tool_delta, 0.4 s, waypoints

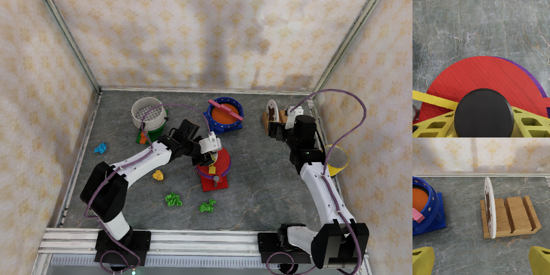R 310 763 503, -1 52 85, 100 0 1, 72. L 41 864 413, 68 72 14, 20 0 -98, 34. Camera 995, 2 87 50, 100 -2 0

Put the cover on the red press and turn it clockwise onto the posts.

R500500500500500500501 L501504498495502505496
